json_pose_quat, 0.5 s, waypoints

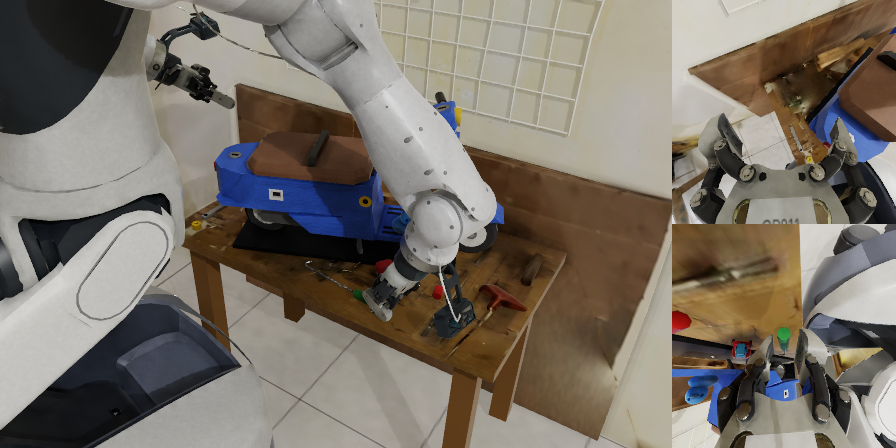R 337 -242 19, -9 42 -90, -99 -11 5, 29. L 354 244 231, 81 -12 -58, -14 -99 0, 126. Camera -219 -780 684, 54 64 -55, 76 -65 0
{"right": {"position": [0.337, -0.242, 0.019], "rotation": [0.126, -0.721, 0.657, 0.179], "gripper": 0.029}, "left": {"position": [0.354, 0.244, 0.231], "rotation": [0.034, 0.887, -0.063, 0.456], "gripper": 0.126}}

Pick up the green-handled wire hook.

{"right": {"position": [0.337, -0.242, 0.016], "rotation": [0.129, -0.717, 0.662, 0.179], "gripper": 0.026}, "left": {"gripper": 0.122}}
